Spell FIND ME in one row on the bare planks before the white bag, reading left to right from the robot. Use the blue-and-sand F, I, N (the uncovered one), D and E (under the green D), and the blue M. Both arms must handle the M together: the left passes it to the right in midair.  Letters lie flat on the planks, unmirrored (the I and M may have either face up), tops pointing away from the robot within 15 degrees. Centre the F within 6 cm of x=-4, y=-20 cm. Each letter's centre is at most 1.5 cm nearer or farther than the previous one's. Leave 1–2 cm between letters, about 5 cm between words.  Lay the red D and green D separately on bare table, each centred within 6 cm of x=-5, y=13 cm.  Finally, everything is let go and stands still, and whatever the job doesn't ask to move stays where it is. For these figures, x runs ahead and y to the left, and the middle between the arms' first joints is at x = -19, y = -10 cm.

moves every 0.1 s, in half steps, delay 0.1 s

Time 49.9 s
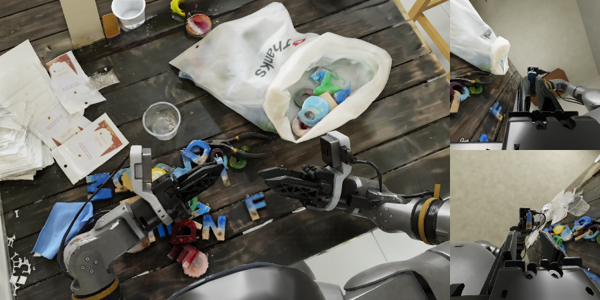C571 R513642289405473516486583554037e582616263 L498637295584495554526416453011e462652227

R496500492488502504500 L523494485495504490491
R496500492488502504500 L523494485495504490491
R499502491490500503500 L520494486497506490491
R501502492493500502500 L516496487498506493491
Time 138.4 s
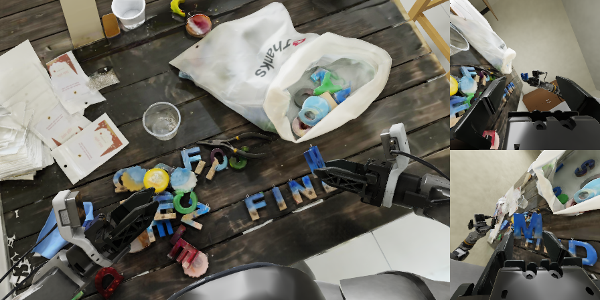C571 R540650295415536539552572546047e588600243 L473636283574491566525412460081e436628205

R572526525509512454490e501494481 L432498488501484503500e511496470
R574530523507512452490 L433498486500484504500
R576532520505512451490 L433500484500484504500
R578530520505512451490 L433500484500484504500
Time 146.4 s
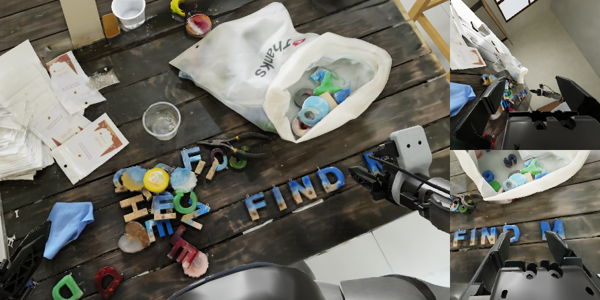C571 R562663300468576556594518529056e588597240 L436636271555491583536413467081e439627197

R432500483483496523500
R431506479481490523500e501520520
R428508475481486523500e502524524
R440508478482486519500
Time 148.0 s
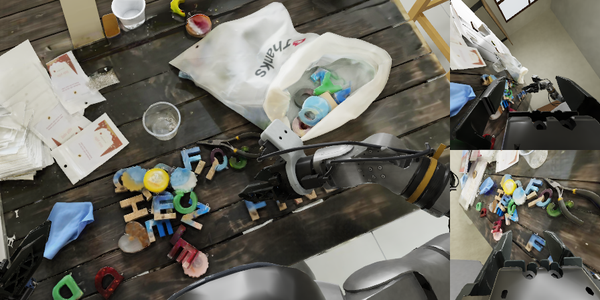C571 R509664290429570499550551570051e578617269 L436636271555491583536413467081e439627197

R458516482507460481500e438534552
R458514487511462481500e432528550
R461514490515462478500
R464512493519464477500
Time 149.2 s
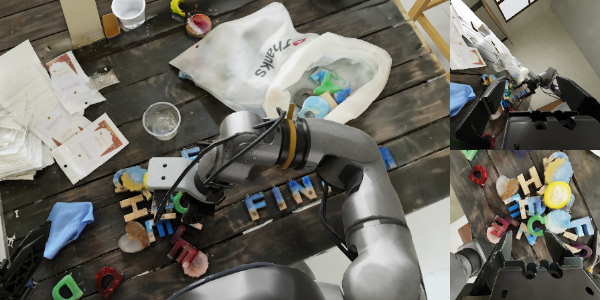C571 R484666283462591485504517598051e539620289 L436636271555491583536413467081e439627197

R473498498518484487500
R484500498510490491500
R486500503509494493500
R488498504509494493500
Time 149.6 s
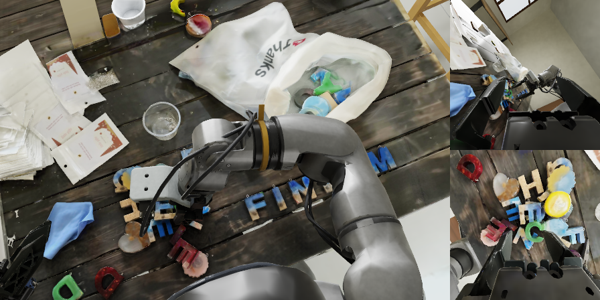C571 R480667283469595491497508600051e532615290 L436636271555491583536413467081e439627197

R484496503511492493500e470472501
R486494508511492493500e474470501
R487496501508494495500
R489496500505496498500
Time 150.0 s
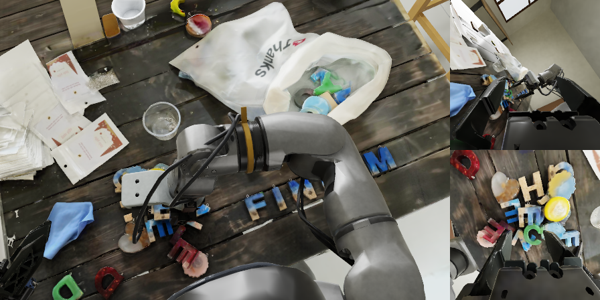C571 R478667283473596495492503600051e528613290 L436636271555491583536413467081e439627197

R490494505507496498500
R488494504508494496500
R489494507508496496500
R493494508507498498500
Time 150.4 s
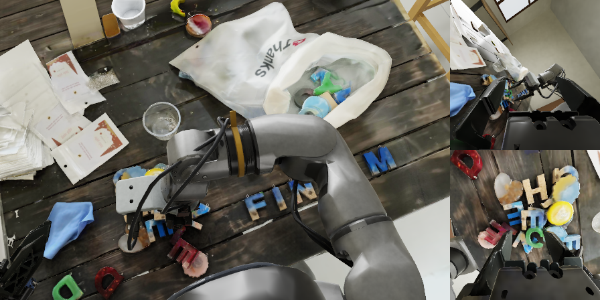C571 R477667282475597495489502599051e525612290 L436636271555491583536413467081e439627197

R496492511e497484503
R495492509e497484503
R493492506
R496494500
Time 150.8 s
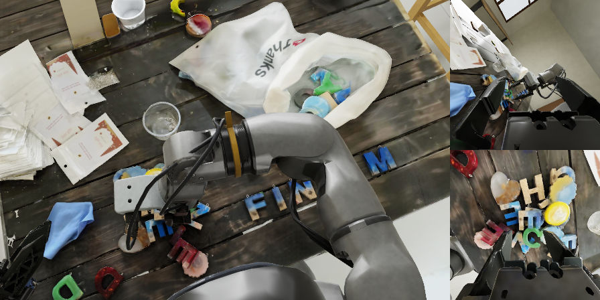C571 R476667283476597498489500599051e524611290 L436636271555491583536413467081e439627197

R495492502
R494492504
R494492504
R494492504
R494492504
R494492504
R494492504
R494492504
R494492504
R494492504
R494492504
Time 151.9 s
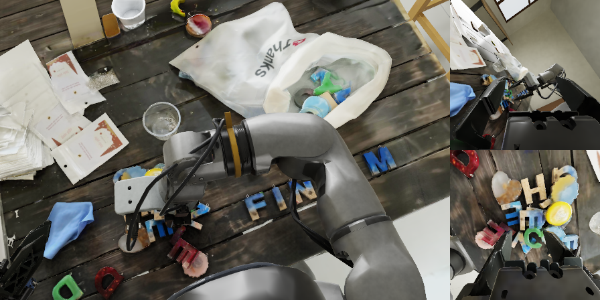C571 R476667283476597497488500599051e524611290 L436636271555491583536413467081e439627197

R496492505
R497494503
R497494503
R497494503
R497494503
R497494503
R497494503
R497494503
R497494503
R490498505
R485502505
R481510510
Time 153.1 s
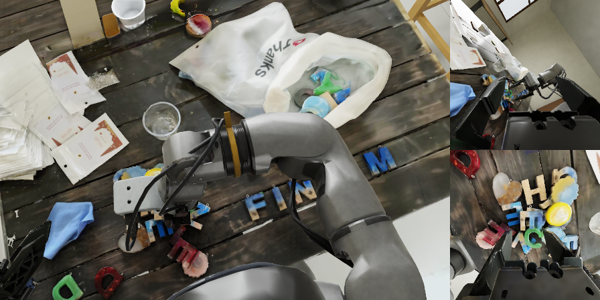C571 R476667282476597496488501599051e524610289 L436636271555491583536413467081e439627197

R484516513
R487518512
R490518509506498502500
R495516509
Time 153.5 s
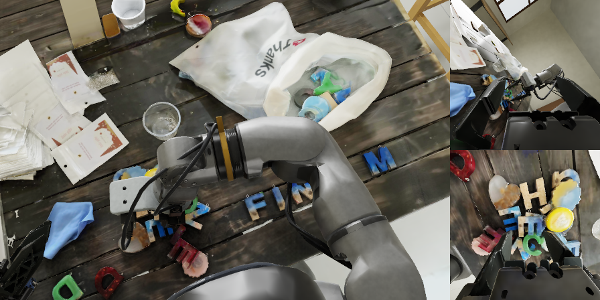C571 R474670283476597497488500599051e522611289 L436636271555491583536413467081e439627197

R495514507
R495508507
R496506505
R498502506
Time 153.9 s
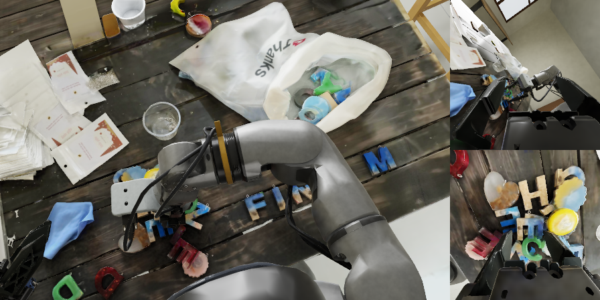C571 R474673283476597497487499599051e522612288 L436636271555491583536413467081e439627197

R498500506
R496498505
R496498505
R498498506502502501460
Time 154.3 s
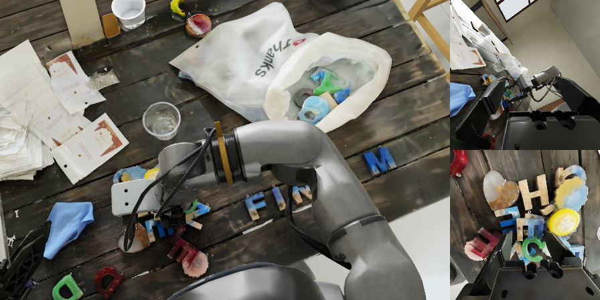C571 R474673283476597497487500599051e522613288 L436636271555491583536413467081e439627197

R496498505502502501460
R497498503502500501460
R497498503502500501460
R499498504502500501460
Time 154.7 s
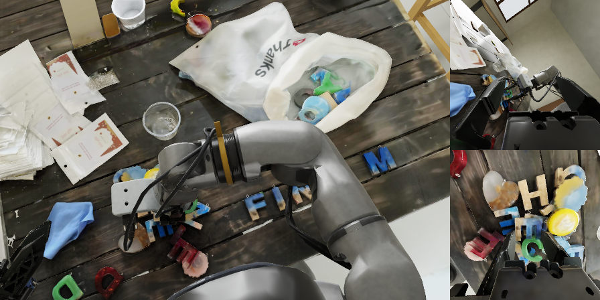C571 R474673283476597498487499599041e522613288 L436636271555491583536413467081e439627197

R499490504
R497482503
R497472503
R496464500
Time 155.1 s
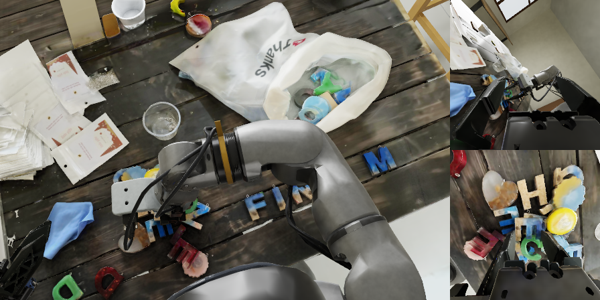C571 R474672284476597498488499599041e522612288 L436636271555491583536413467081e439627197

R497462501
R497462501
R497472501
R497484501
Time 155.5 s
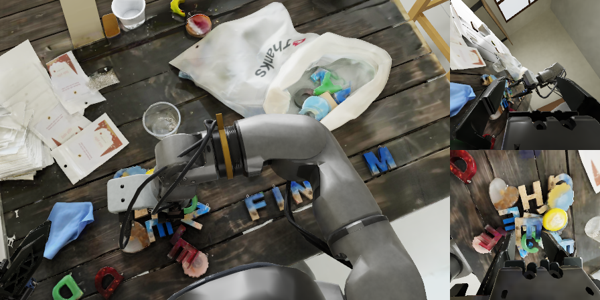C571 R474667284476597498488499599041e522610289 L436636271555491583536413467081e439627197

R497492501
R497492503
R497492503
R497492503
R495492502
R495492502
R495492502
R497492503
R497492503
R495492502
R497492503
R497492503
R495492502
R495492502
R497494503
R497492503
R495492502
R495492502
R497494503
R497494503
R495492502
R495492502
R497494503
R511494506
R524494509
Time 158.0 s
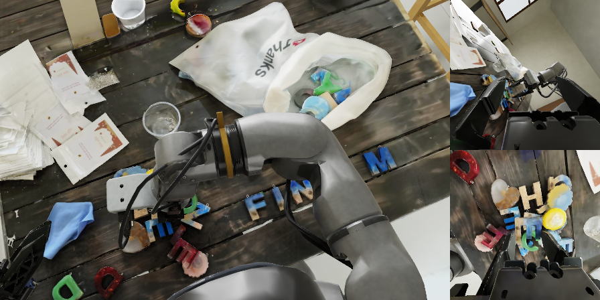C571 R474666284476597498488499599041e523609289 L436636271555491583536413467081e439627197

R548494514501496498490
R565494514499494497490
R563494513501492498490
R563496515503492499490
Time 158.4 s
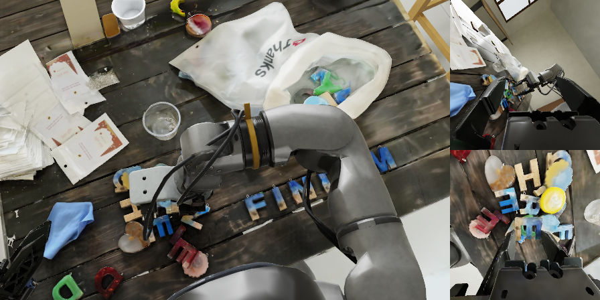C571 R484666287478597497487500599041e531609292 L436636271555491583536413467081e439627197

R565496516503492499490
R568496519503494499490e565474503
R568496517503492499490e565470498
R569498515503490499490
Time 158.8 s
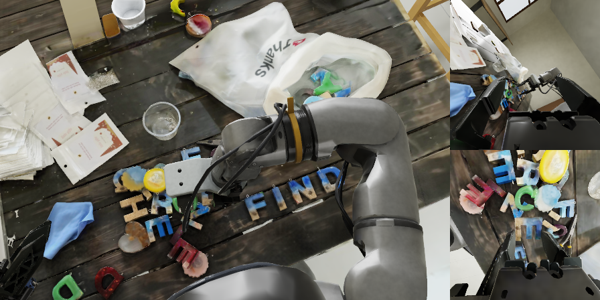C571 R497666290480598497485500599041e544606292 L436636271555491583536413467081e439627197

R567498516503490499490
R568500517503492499490
R570500519503492497490
R568500519503492497490
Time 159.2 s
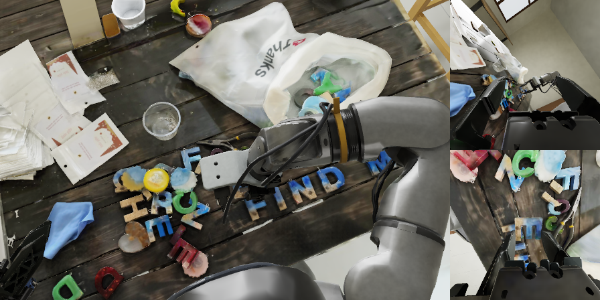C571 R510665293481598497482500598041e556601290 L436636271555491583536413467081e439627197

R570500519503492497490
R574502519503492499490
R571502520503492499490
R570502519501490498490
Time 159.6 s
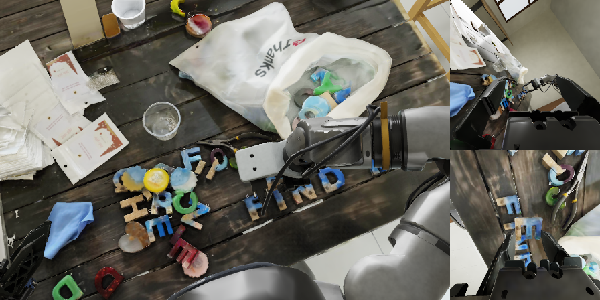C571 R524665296483598497481499598041e567597284 L436636271555491583536413467081e439627197

R571502520501490496490
R575502522501492496490
R576504524503492497490
R579502523501492496490
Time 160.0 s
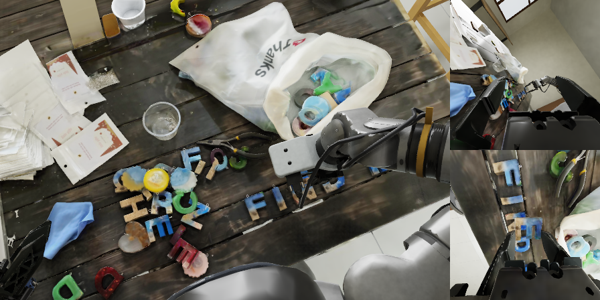C571 R536665299484599497476500597041e574593276 L436636271555491583536413467081e439627197

R577502522502492494490
R579502523502494494490
R583502524502494494490
R583502524502496494490
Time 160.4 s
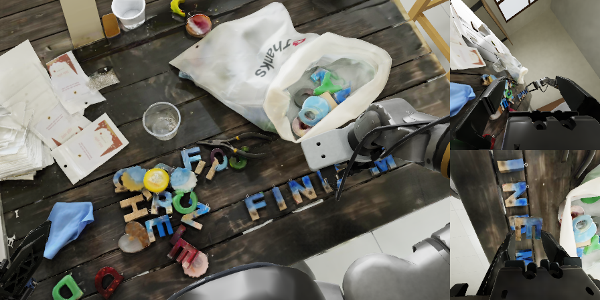C571 R549665302486599496473499596041e578591271 L436636271555491583536413467081e439627197

R585500523502496494490
R588500522502496494490
R588500522502496494490
R588502522502496494490
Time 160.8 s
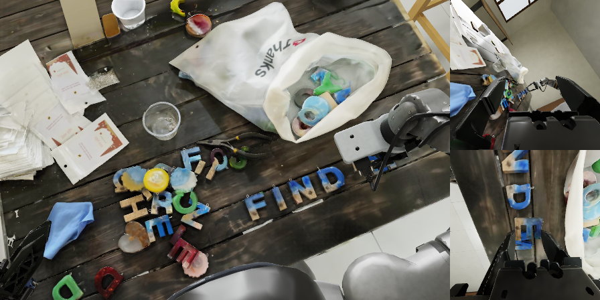C571 R562666306487599497470499595041e579591269 L436636271555491583536413467081e439627197

R586504521502496494490
R582502520
R563500513e502522505
R553502511501500496490e502526505
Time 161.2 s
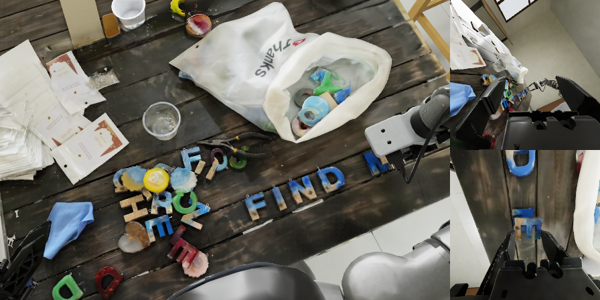C571 R575667309489599496466500594041e578594271 L436636271555491583536413467081e439627197

R542502518
R538500525508498496490
R541500515504502495490
R540500508502502494490
